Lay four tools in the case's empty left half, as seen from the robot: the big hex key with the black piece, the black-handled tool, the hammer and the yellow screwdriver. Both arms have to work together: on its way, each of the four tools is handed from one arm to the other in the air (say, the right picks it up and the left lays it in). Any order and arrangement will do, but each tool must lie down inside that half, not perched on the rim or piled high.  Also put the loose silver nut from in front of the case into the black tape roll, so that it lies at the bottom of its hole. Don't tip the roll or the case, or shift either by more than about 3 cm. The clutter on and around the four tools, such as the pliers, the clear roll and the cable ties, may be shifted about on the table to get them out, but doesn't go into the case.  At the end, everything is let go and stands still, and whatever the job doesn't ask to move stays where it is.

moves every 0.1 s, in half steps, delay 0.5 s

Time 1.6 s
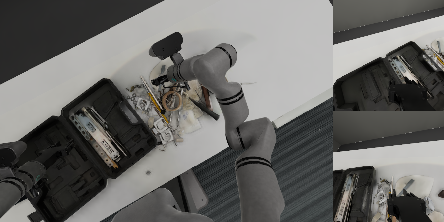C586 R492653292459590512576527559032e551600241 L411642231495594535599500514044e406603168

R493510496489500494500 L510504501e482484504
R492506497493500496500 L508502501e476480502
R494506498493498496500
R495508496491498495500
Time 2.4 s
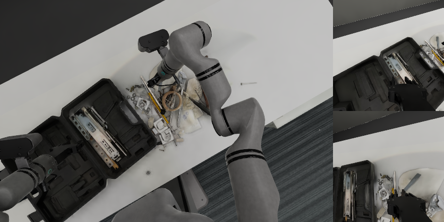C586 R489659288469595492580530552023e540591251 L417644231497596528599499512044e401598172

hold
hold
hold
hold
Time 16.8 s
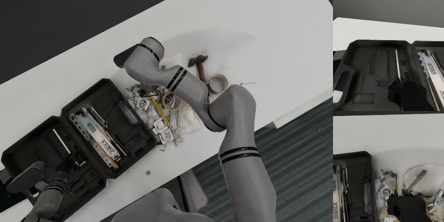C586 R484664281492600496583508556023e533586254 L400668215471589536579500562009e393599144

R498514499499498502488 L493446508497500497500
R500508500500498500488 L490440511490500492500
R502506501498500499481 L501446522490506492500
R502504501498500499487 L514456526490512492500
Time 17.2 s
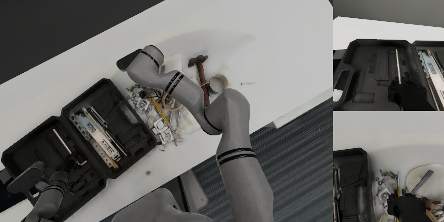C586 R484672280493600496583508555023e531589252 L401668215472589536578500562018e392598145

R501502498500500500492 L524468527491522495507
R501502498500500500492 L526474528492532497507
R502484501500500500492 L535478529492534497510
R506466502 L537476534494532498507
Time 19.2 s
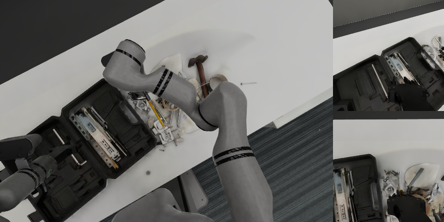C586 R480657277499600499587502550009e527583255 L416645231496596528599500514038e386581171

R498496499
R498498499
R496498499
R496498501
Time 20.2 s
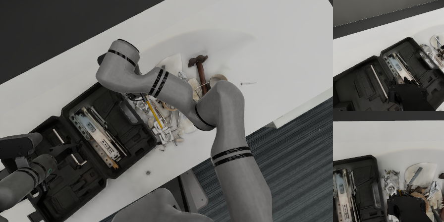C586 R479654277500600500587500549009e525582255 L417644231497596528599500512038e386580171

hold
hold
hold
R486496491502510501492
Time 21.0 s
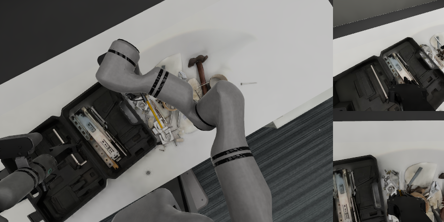C586 R479654277500600500587500548009e525582255 L417644231497596528599500512038e386580171

R458498469500534500492 L537502510504514501500
R455498470500534500492 L558502516504520499500
R456498468500534500492 L566502518507522498500
R456498468500534500492 L570504518509524499500
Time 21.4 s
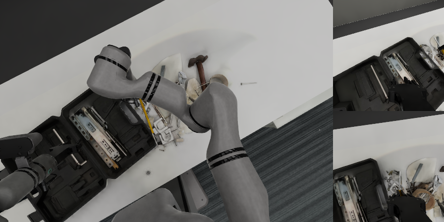C586 R473654274500600500594500533009e521582254 L417644231497596528599500512038e387580172

R456498468498534499492 L569504515509524499500
R461498472500530500492 L570502518509526499500
R465498478500524500492 L568502517506524500500
R481498487500512500492 L543502510504514499500e522514516
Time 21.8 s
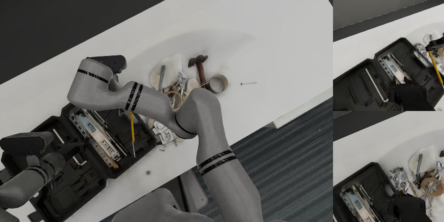C586 R465653268500600501600500507009e513582250 L425645234500595530600500502038e389581174

R488498492500508500492 L532508511504512499500e519518506
R490500492500510500492 L530514512504510501500
R488500492500510500492 L535516510503510499500
R491500495 L523510508503508499500
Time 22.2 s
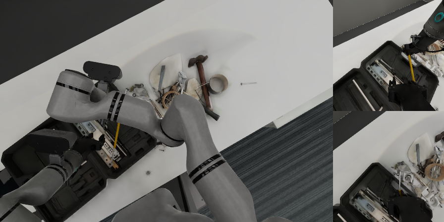C586 R457653262500600500599500483009e506582247 L439645237506593535599499485038e393584178

Re502492507 L508514507500502500491
Re506492508 L502518507499500502491
R501498503 L502518505500500500493
L505514504
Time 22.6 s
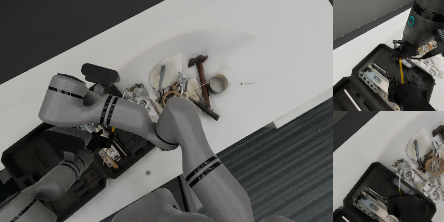C586 R454653260500600500597500474009e503581246 L447647240510592537597500475038e397586181

L501512503
L501510503
L499512504
L501514504
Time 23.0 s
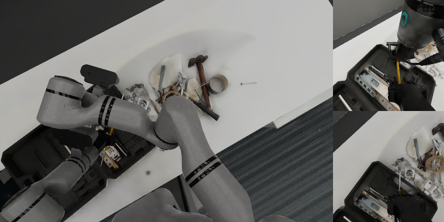C586 R453653259500600500597500474009e503580246 L448650241510592538597500474030e398587181

L501510503
L501504498500500500471
Re504492508 L499502497499500502471
Re504492508 L499502497499500502482
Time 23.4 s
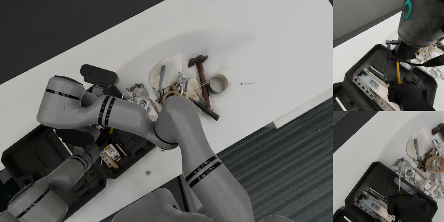C586 R453653260500600500597500474009e503580246 L449652242511592538597499474029e399588181

R499498504 L500500500500500500492
R497498503 L500500500500500500492
L500500500500500500492
hold
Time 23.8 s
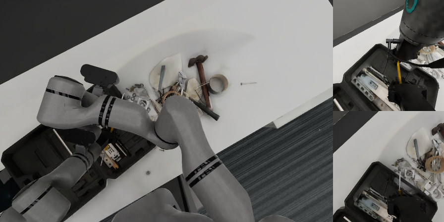C586 R454653259500600500597500474009e503580246 L449653243511592538597499474013e399589181

hold
hold
hold
R497498501502500501522
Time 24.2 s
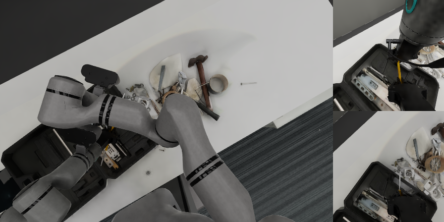C586 R454653259500600500596500474009e504579247 L449653243510592538597500474008e400589181

R497498501502500501522
R500500500500500500518
hold
R506488515
R509476529
R520466541500498500500
R529464544
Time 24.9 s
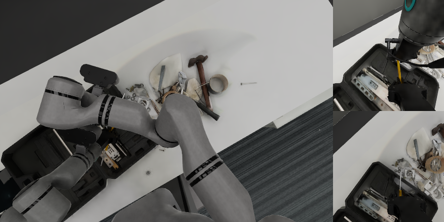C586 R453652260499600500597501474028e504578247 L449653243510592538597500474008e400589181

R549480529498488499500 L484500490500492500492
R566496510498476499500 L469500481500484500492
R577508497497474497500 L448502472499476502492
R577510497497476497500 L440502467499472502492
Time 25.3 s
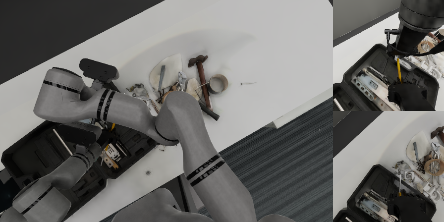C586 R454649264499600500597501475030e505576249 L449653243510592538597500474008e399589181

R575510496497476497500 L436502463500470500492
R575510496497474497500 L436500463500468500492
R575510496497474497500 L436500463499468502492
R577510497498476499500 L436500463499470502492
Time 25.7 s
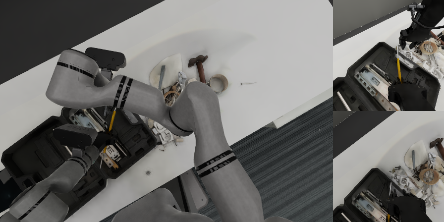C586 R464646268499600500599501487030e513576253 L445653240508592538598499482008e398590178

R577510497498476499500e576502507 L436500463500470500492e493518453
R577510497497476497500e574496506 L436500465500468500492e495520452
R574506500499474497500 L439502462500468500492
R575508498499474497500 L439500462500470500492
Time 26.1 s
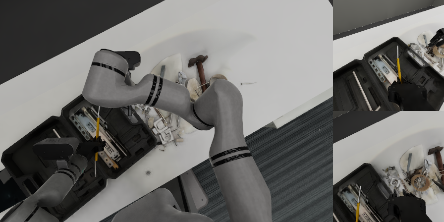C586 R477647268500600499600500507030e525581255 L433653233499592539600500503008e394592170

R575510496497476497500 L437500462500468500492
R575510496496476499500 L436500463499468502492
R575508496498476499500 L439502462499468502492
R575508496498476499500 L439500462500468500492
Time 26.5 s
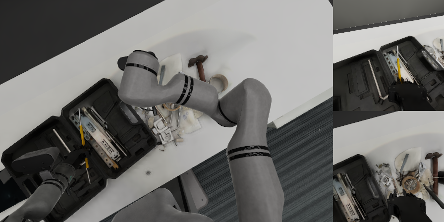C586 R492649267501600498596500526030e539582256 L421653226491592538597500525008e392595162

R573510497497474497500 L443514462500472500492
R575512498497474497500 L449526464500476500492e511516449
R573514497498476499500 L470546471500486500492e518520447
R573514497498478499500 L484558478
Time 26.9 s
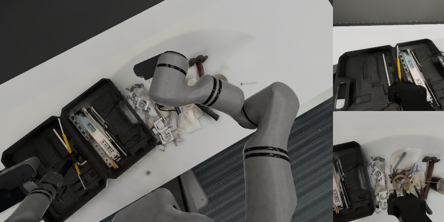C586 R506650267502600497589499545030e552582255 L409653218482592535589500546008e391596153

R546508497499488497500 L496540486
R539506497499490497500 L496526492
R539508498498484499500 L498522499
R546510497498488499500 L499522496
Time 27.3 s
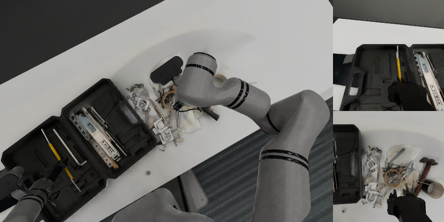C586 R520652267503600497578499563030e564580251 L398657212476592531579500561008e391597144

R528506497498494499500 L501514498
R524506498498494499500 L500512500
R522506499500492500500 L500510500
R522506497498494499500 L500510500
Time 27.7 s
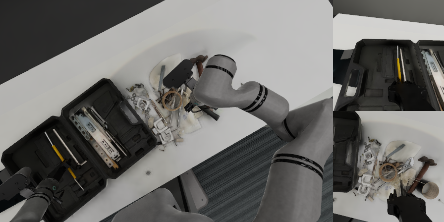C586 R529654267504600497570499572030e572579247 L397665209476592531579500562008e393599138

R518504498 L500508500e492494504
R513504498500498500500 L500506500e490492505
R514504496500496500505
R515504499498494499505
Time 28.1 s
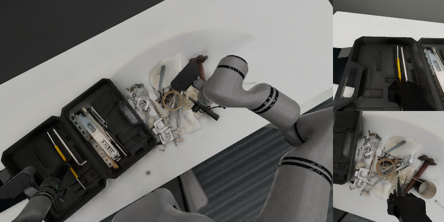C586 R535655267505600496564500577030e576578244 L397668209476592531579500562008e394600137

R517504500
R511502498
R506500496
hold
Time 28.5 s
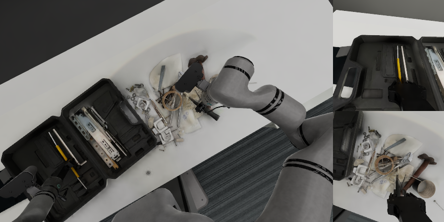C586 R538656267505600496562500579030e578577243 L397669209476592531579500562008e393599137

hold
hold
hold
hold
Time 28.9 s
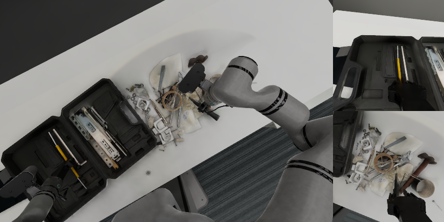C586 R540657267505600496560500580034e579577242 L397669209476592531579500562008e393599137

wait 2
R500516500 L500500500500500500514
R500532500 L500500500500500500511
R501548498 L500500500500500500509
R499554497
R499544496 L500480500
R499532496 L500460500e482482517
R501524498 L495442509495500496500e471474536
R501522498 L490436511489502494500
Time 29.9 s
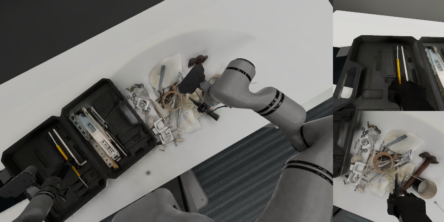C586 R540662267505600496560500580034e579579241 L397669209476592531579500562018e393598137

R500514500500502500466 L502440526491508495500
R500506500500502500466 L517452531491514495500
R500502500500500500478 L533464539495526496508
R500502500500500500479 L541470541496534499508
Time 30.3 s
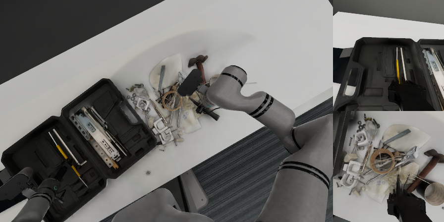C586 R540668267505600496560500580034e578582239 L397664209477592530578499562018e391597140

R500502500500500500479 L546476543498534499510
L548476546498534499506
R499488502493500489490 L550478545498534499509
R497476501486500480490 L551478547499534497506
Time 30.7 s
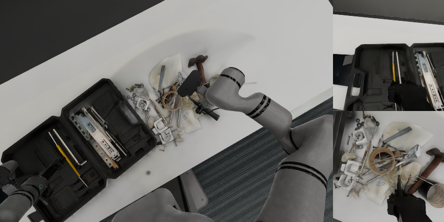C586 R540670266505600496560500580023e578584239 L399653214482595526583500556019e386591151

R490462505481498475490 L546482539499530497507
R487456506478500471490 L538484532499524497500e515496537
R485454507477500469490 L526488524498518499500e514500528
R482454509477498469490 L520492515498512499500
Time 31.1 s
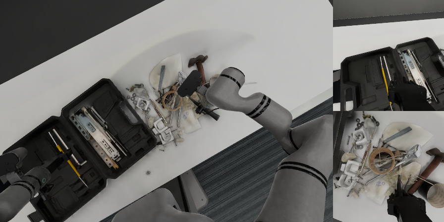C586 R541670266507600495561500580023e576583240 L407649223489596527594501535030e386587161

R488458504479498474490 L512496508
R494462498482498479490 L506498502
R514474484489498488490
R523484476
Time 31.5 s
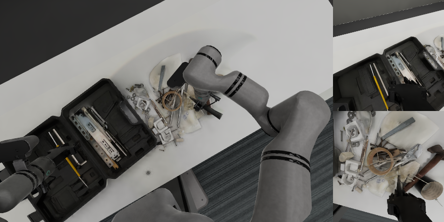C586 R541662267528594478562500579022e559580252 L416645230496596527599500514038e388584170

R529490478
R526492486508502507490e566480493
R521492488515502518490e592472485
R520492492509500511490
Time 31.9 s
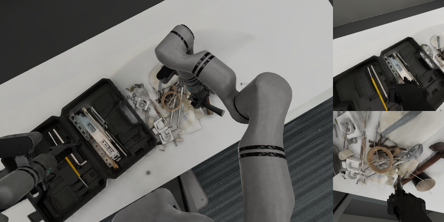C586 R540656267541586469561500579022e546577258 L417644232497596527599500512038e389584172

R516494495514502515490
R508494496519500525490
R516494495514502515490
R514494496514502515490
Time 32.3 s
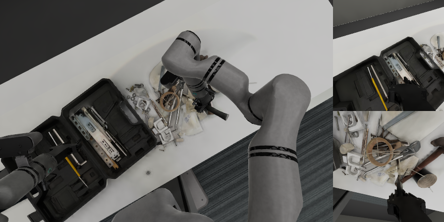C586 R543654263538588471560500580022e554576257 L417644231497596527599500512038e389584172

R506494496518500523490
R516494495513502517490
R515496494512502515490
R508496496516500520490
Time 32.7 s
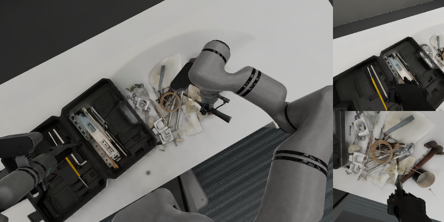C586 R546653262525595480560500580022e570573251 L417644231497596527599500512038e389584172

R510498495511500512490
R512500496
hold
hold
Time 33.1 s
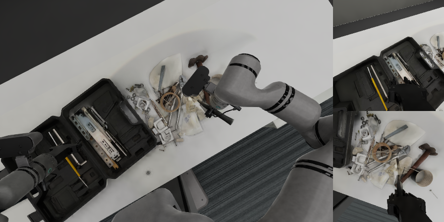C586 R547653261512599490560500580022e581570243 L417644231497596527599500512038e389584172

R501498504
R501498504
hold
hold
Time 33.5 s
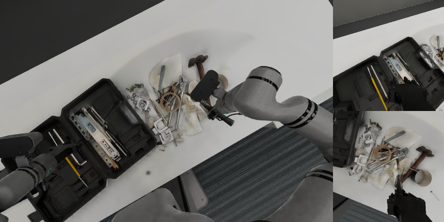C586 R548652260505600496560500580022e588569236 L417644231497596527599500512038e389584172

R485498501500506500490
R468498502500512500490
R446500498500516500490
R433502498500520500490
R427502498499520502490
R427500498499522502490
R429500497500522500490
R427500496500520500490
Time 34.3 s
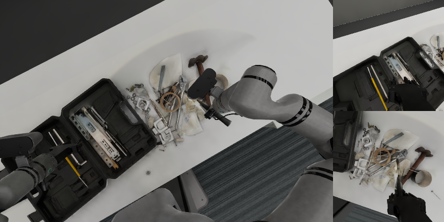C586 R544652261505600496566500575022e585570239 L417644231497596527599500512038e389584172

R427500496500520500490
R427500496499520502490
R429502497499522502490
R429502497500522500490
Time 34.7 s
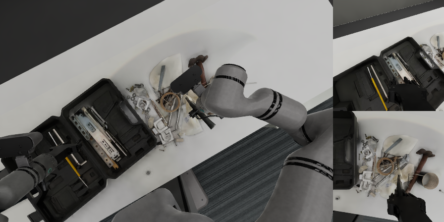C586 R530652261504600495578500563022e576575246 L417644231497596527599500512038e389584172

R427500496500520500490
R427500496500520500490
R430500495500522500490
R430500495500522500490
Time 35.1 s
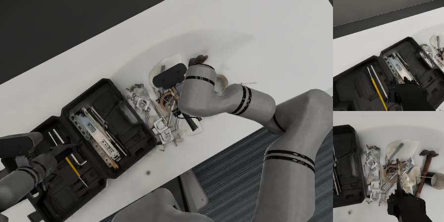C586 R516652261503600495587500549022e564579252 L417644231497596527599500512038e389584172

R428500494500522500490
R428500494500520500490
R428500494500520500490 L517500506504506499500
R430500495500522500490 L532500511506512500500
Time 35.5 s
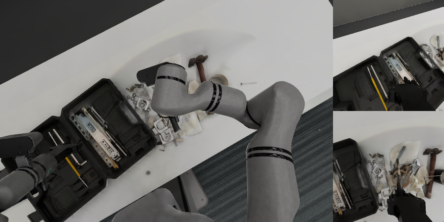C586 R502652261502600495594500533022e551581255 L417644231497596527599500512038e389584172

R428500494499522502490 L549500519506516500506
R428500494499522502490 L557498524509520499506
R428500494500522500490 L565498526509522499506
R426500494500522500490 L564500524509520499500
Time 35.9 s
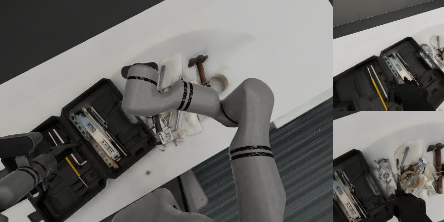C586 R489652261501600495599500516022e538582256 L418644232497596527599500511038e389584172

R426500494501522503490 L564498524511522499500
R428498494501522503490 L564498524511522499500
R436498495500518500490 L564498524509522499505
R442498495500516500490 L560498523509520499505
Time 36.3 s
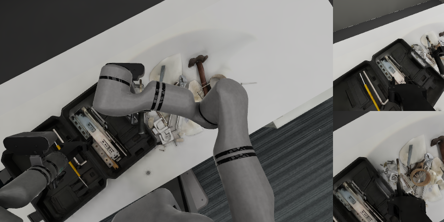C586 R475653261500600494600500499022e525581256 L427644235501595532600499499043e392586175

R464500494500510500490 L537500515506512500500e520512511
R479500495 L524514517502508501496e520516505
R486500497500504500490 L517524518502504501500
R484498497 L518524517503504499500
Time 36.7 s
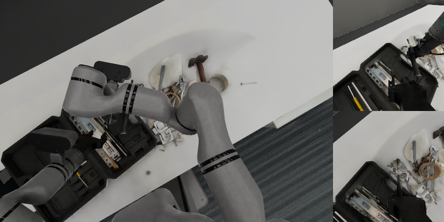C586 R462653260499600495598500482022e513578253 L440644239507592538599499484045e396587178

R489498496500504500490 L511516510
R494500498 L504516508
L502516507
L502516507
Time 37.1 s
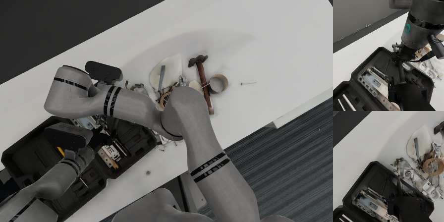C586 R455653260499600495597500476022e506576250 L447646243510591540597500475047e400589181

L502514507
L501508504
L501508504500500500494
L500512506500500500494
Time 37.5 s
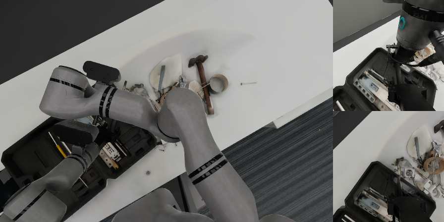C586 R454653260499600495597500474022e505575250 L449649245511591541596500474045e401591181

L500514506500500500495
L501508504500500500460
L499502502500500500460
L499500502500500500473
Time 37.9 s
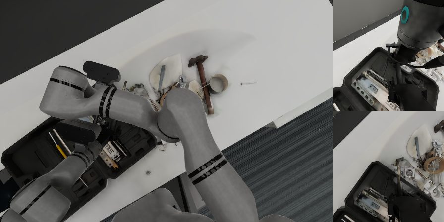C586 R454653260499600495597500474022e505575249 L450651246512591541596500474044e402592180

L499500502500500500475
L497500501500498500475
L497500501501498503475
hold
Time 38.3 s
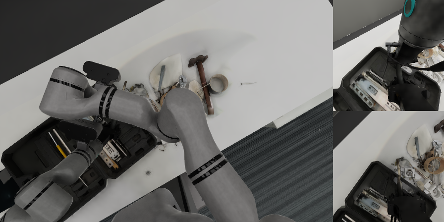C586 R454653260498600495596500474022e505575249 L450653247512591540596499473027e402593180

hold
hold
hold
R500498500500500500522
R500498500500500500522
